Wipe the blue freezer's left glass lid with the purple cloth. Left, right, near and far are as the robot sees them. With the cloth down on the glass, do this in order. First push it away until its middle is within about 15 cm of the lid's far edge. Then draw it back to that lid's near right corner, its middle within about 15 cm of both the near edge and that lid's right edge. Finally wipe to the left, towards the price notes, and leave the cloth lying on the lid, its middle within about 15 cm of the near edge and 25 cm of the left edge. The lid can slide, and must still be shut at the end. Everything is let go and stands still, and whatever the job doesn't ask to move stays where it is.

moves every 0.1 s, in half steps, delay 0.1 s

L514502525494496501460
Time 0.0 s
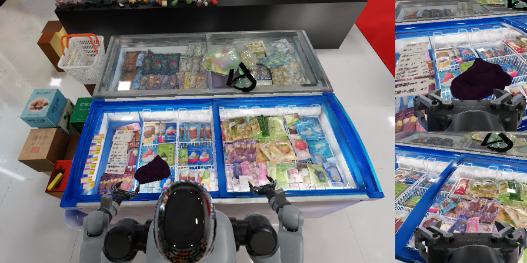C558 R574782352476557579595498530102e572744205 L404784347519557580598499478102e406737199

L527502551486494503460
L546494567486496503460e329460585
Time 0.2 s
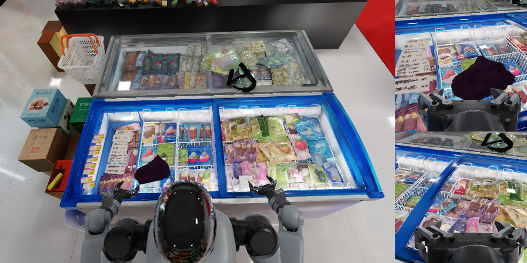C558 R574782352476557579595498530102e572744205 L405785351515562577598498482073e398737203

L546502561485496505460e292414614
L547520551479496506460e317424644
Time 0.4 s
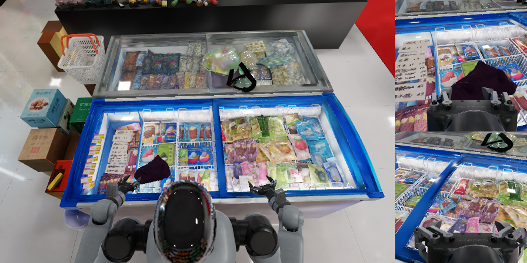C558 R574782352476557579595498530102e572744205 L410785359512567573599498485041e376730218

L549524551479496506460e365462663
L545524551483496506467
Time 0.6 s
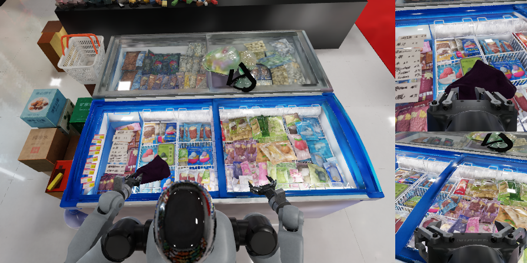C558 R574782352476557579595498530102e572744205 L414786363510571570599498487020e366728230

L538528544485494505481
L525520529492496503500e460480600
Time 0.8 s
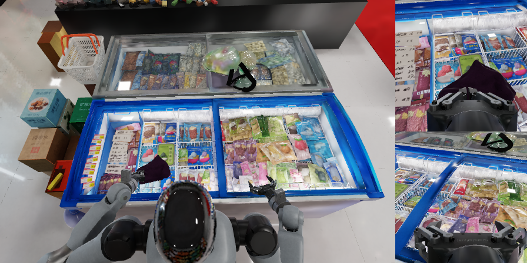C558 R574782352476557579595498530102e572744205 L419790368507575565599499490000e359727246

L518520518e465462571
L517526510
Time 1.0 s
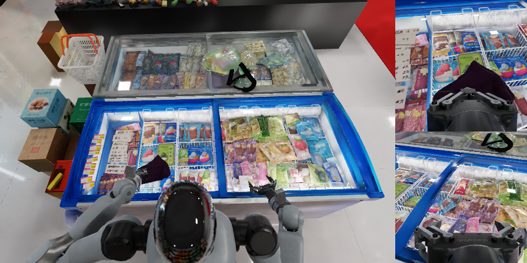C558 R574782352476557579595498530102e572744205 L420791370507575565600500490000e357726251

L517528508
L513522509498500500500e490490537
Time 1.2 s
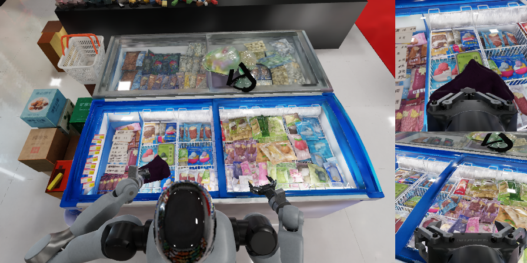C558 R574782352476557579595498530102e572744205 L422794370507576565599500490000e356725255

L509516509e486476541
L503512506
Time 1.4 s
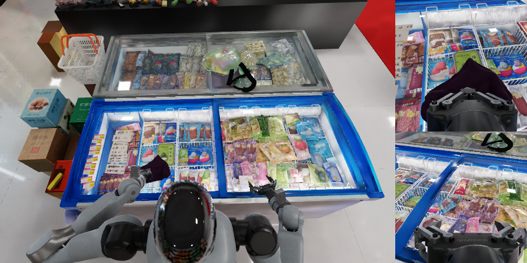C558 R574782352476557579595498530102e572744205 L423795371507576564599500490000e355725258

L508512505
L508510505e494490523
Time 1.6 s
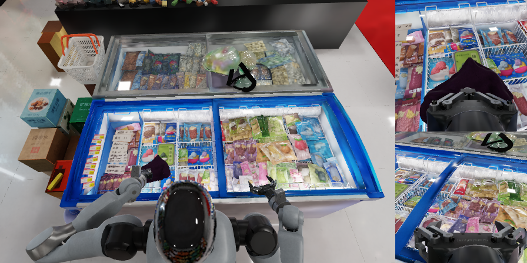C558 R574782352476557579595498530102e572744205 L425797371507576564599499490000e355724261

L506510505e491482529
L504512504
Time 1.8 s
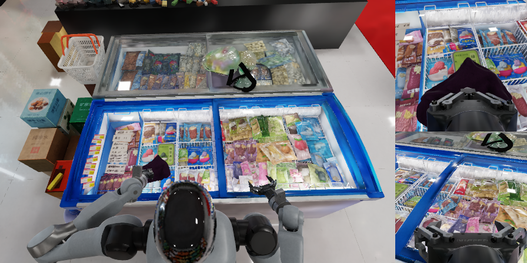C558 R574782352476557579595498530102e572744205 L425798372507576564599500490000e354724262

L504508504
L500502504e497490514
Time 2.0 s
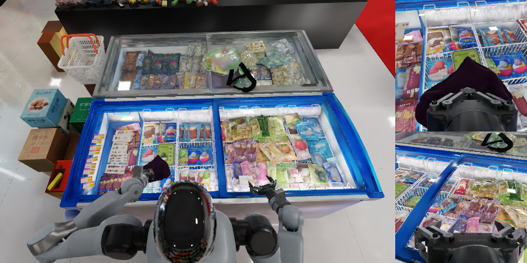C558 R574782352476557579595498530102e572744205 L426799372507576564599500490000e354724263

Le493484513
hold
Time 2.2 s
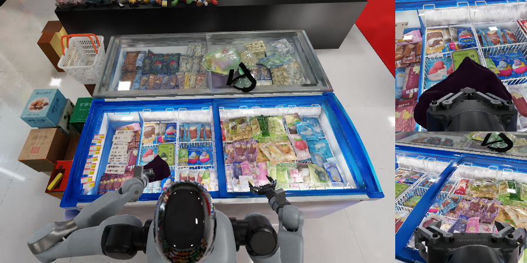C558 R574782352476557579595498530102e572744205 L425799372507576564599500490000e354723264

hold
hold
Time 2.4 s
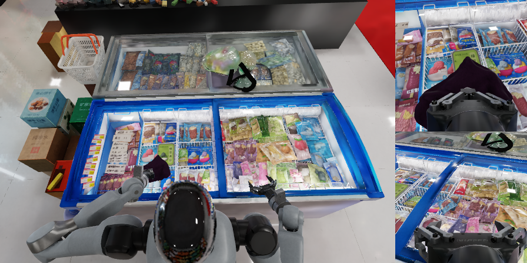C558 R574782352476557579595498530102e572744205 L425799372507576564599500490000e354723264

hold
L500528498
L501556494
L502556502
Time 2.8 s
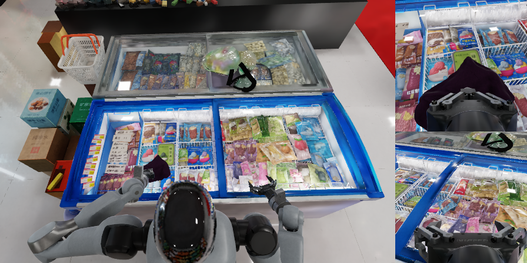C558 R574782352476557579595498530102e572744205 L425803372507576565599500490000e355725264

L499540514
L502520542e513532529
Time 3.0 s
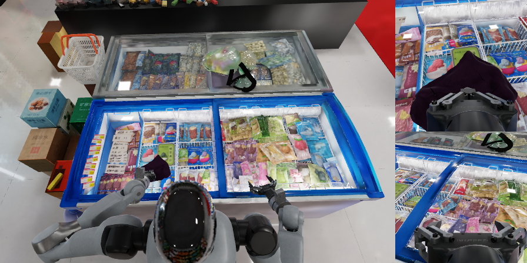C558 R574782352476557579595498530102e572744205 L426806374507575565599500490000e356729264

L504512559498498500500e518538544
L505508567
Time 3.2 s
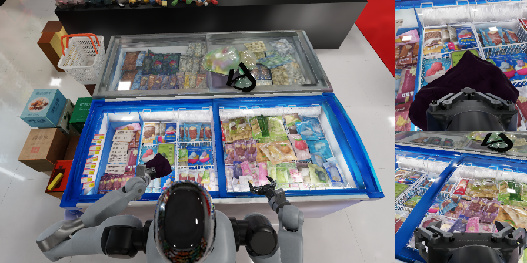C558 R574782352476557579595498530102e572744205 L427805381507575566599499490000e358733268

L502510540
L504512541500498500500
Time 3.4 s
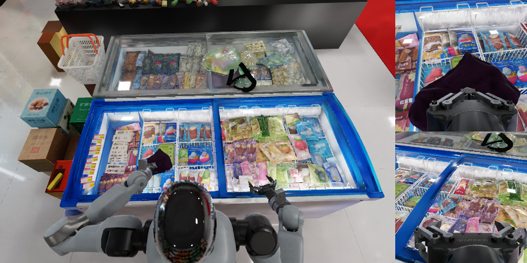C558 R574782352476557579595498530102e572744205 L427805387507575566600499490000e360737272

L507512553e513514550
L508510563e514512564
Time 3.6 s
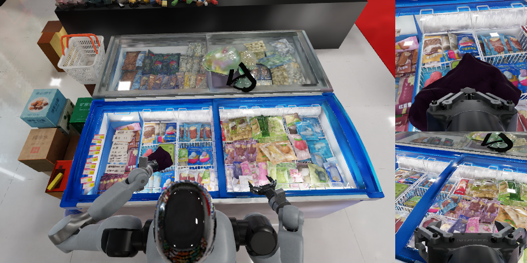C558 R574782352476557579595498530102e572744205 L429805392507574567600499490000e362739276

L504512565500498502500
L507512567
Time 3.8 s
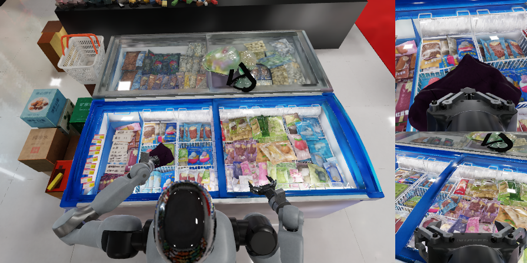C558 R574782352476557579595498530102e572744205 L429804400507573568600499491000e364741282

L509512565e520512556
L507514565500498500500e516500560
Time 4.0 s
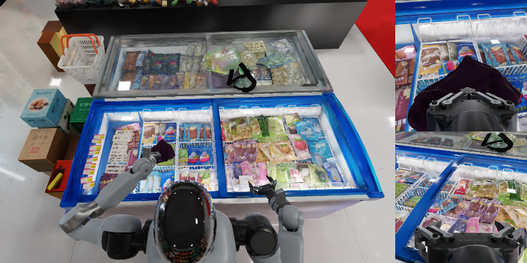C558 R574782352476557579595498530102e572744205 L431804407506573568600499491000e366743287

L505514567
L508514563
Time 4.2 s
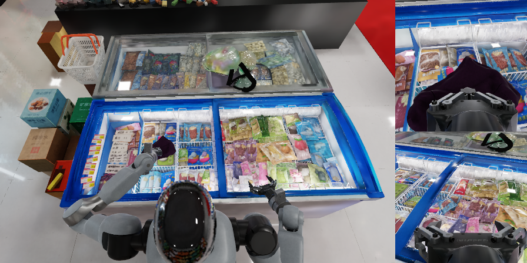C558 R574782352476557579595498530102e572744205 L432804414506572569600499492000e369744293

L507514565500500502500
L507516567e522492559
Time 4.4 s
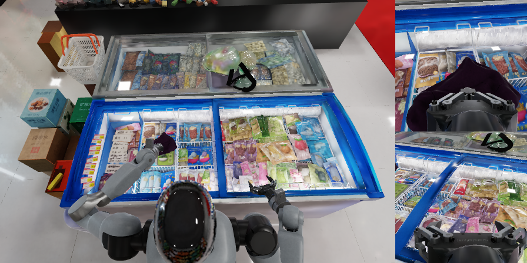C558 R574782352476557579595498530102e572744205 L433804422506572570600499492000e372745299

L507516565500498500500e518484560
L506518565
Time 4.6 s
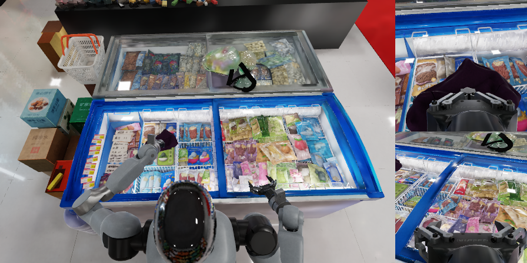C558 R574782352476557579595498530102e572744205 L434804429506571570600499492000e374744304

L509518565
L507518565500500502500
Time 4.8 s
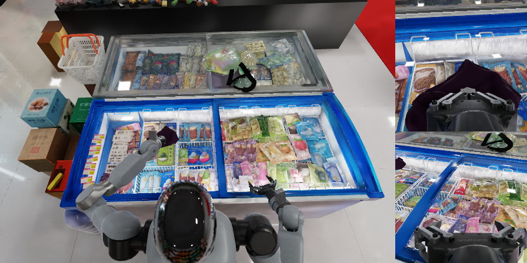C558 R574782352476557579595498530102e572744205 L436804438506570571600499492000e378744311

L506520565e527480555
L506520565500498500500e528474559
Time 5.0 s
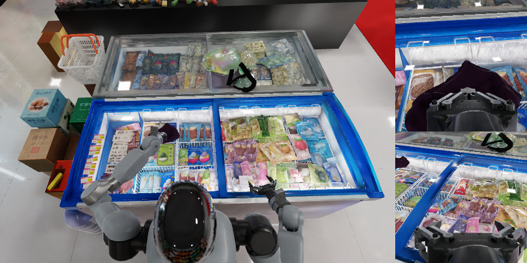C558 R574782352476557579595498530102e572744205 L437804443506570572600499493000e381743315

L504520565
L504522565500498502500
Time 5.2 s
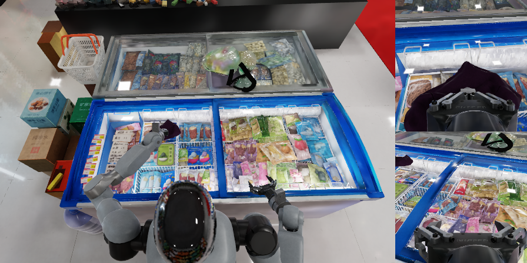C558 R574782352476557579595498530102e572744205 L438804451506569572600499493000e384741321

L505522567
L504522565e545480553
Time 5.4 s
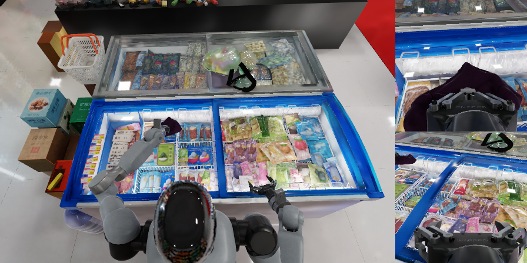C558 R574782352476557579595498530102e572744205 L440805460506568573600499493000e390739327

L502524564500498502500e547476553
L499524566
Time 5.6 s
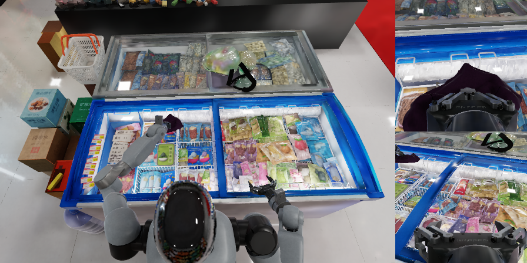C558 R574782352476557579595498530102e572744205 L441805465506568573600498493000e394738331

L500526564
L498526564500496502500
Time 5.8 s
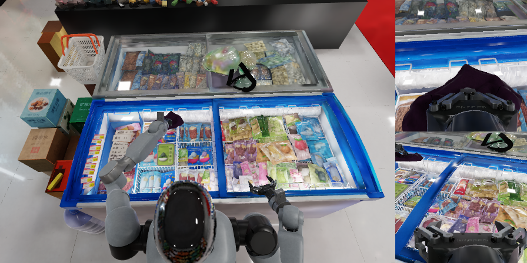C558 R574782352476557579595498530102e572744205 L443806473506567574600499493000e400736336

L496526564
L498528564
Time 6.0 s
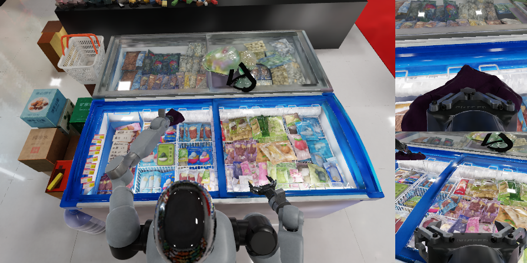C558 R574782352476557579595498530102e572744205 L444807480506566575600498494000e408734341

L489524545498498502500
L506522519
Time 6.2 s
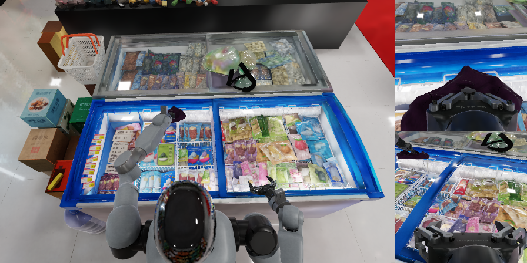C558 R574782352476557579595498530102e572744205 L446808486507566575600498493000e416732345

L532520505
L549514469496502504500
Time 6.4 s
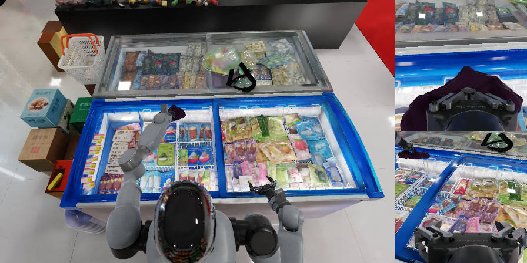C558 R574782352476557579595498530102e572744205 L447808488504566575600499495000e419731346

L544510438494506503500
L538508423494510501500
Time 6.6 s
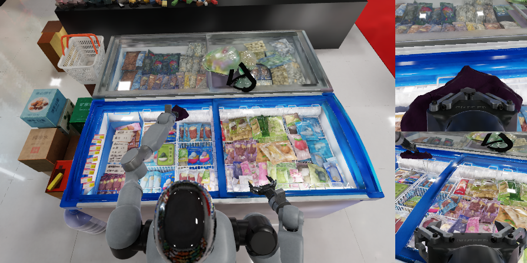C558 R574782352476557579595498530102e572744205 L450807483504567574600501495000e417733345

L538510444494508499500
L544510442494508499500
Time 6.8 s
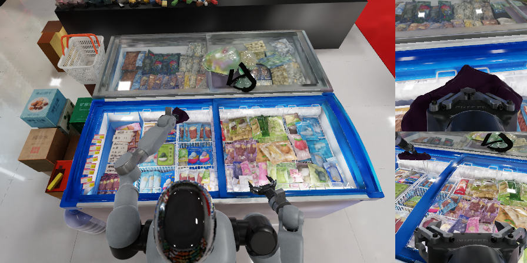C558 R574782352476557579595498530102e572744205 L453807478505567574600501492000e411735342

L541510430494508499500e456504479
L540510422494510499500e450502479
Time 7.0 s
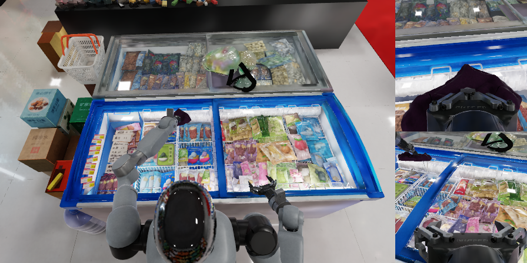C558 R574782352476557579595498530102e572744205 L457806472507568573600500491000e407735340

L542510422494512503500
L546510420492510501500
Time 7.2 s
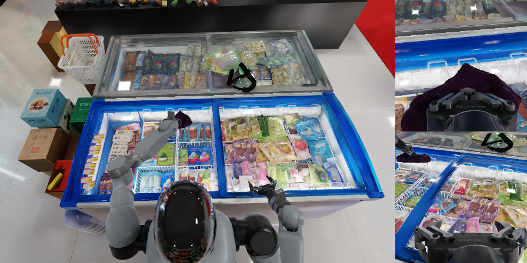C558 R574782352476557579595498530102e572744205 L459805466508569572599501488000e403736338

L546510420492510501500
L542510422492510501500
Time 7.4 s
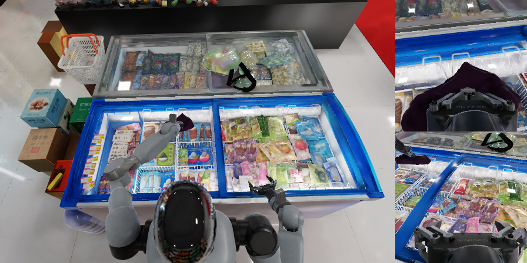C558 R574782352476557579595498530102e572744205 L463805459509570570599501486000e400737336

L542512422492510501500e471492489
L542512422494510501500e471486491
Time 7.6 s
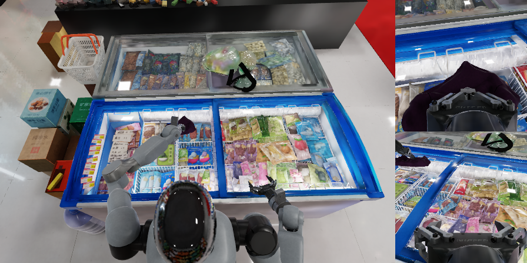C558 R574782352476557579595498530102e572744205 L467805453511572569599500484000e397736335

L540512422494510503500
L540512420492510501500
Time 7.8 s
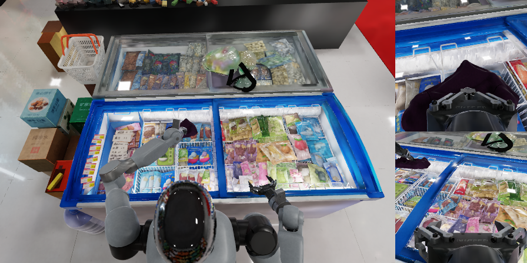C558 R574782352476557579595498530102e572744205 L471804445513573567598501480000e395736334

L540512420492510501500
L538512419494508501500e482490494
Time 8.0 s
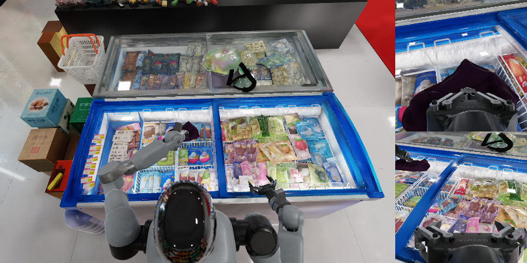C558 R574782352476557579595498530102e572744205 L473804440513574566598502478000e393735333

L540514418494508501500e482484498
L538514419492510501500
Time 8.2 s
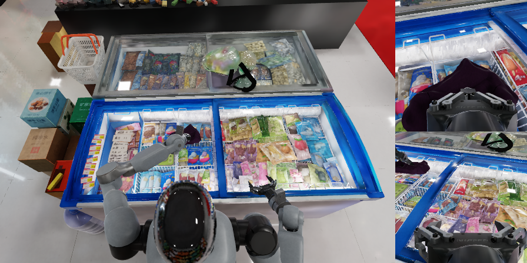C558 R574782352476557579595498530102e572744205 L477804433514574565597501477000e392734332

L538514421492510501500
L536514421492510503500
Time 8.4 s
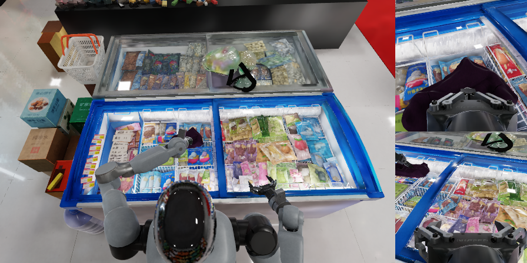C558 R574782352476557579595498530102e572744205 L480804427516576563597501474000e391734332

L536514419492510501500e494492501
L536516419494510501500e494488503
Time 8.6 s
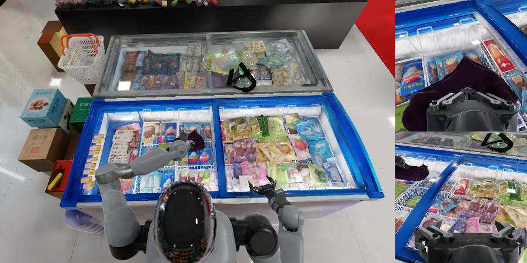C558 R574782352476557579595498530102e572744205 L484804420518577561596501471000e391734332

L534514419494508503500
L536514419492508501500
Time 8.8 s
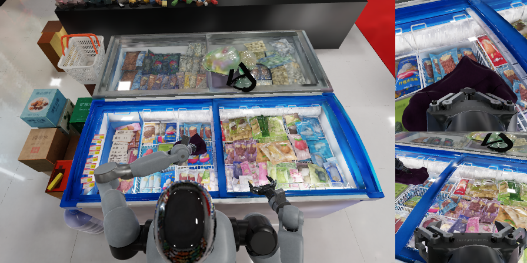C558 R574782352476557579595498530102e572744205 L486804413518578561595502470000e390733332

L538516419492510501500
L538516417492510501500
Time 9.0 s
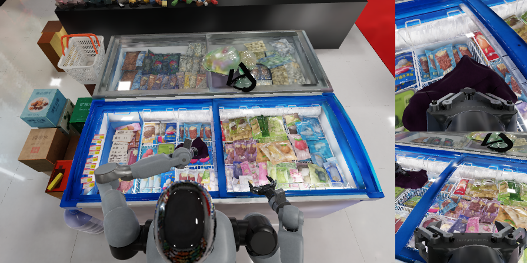C558 R574782352476557579595498530102e572744205 L489804407519579559595502467000e390734332

L540516418492510501500e507498507
L540516418492510501500e509496509
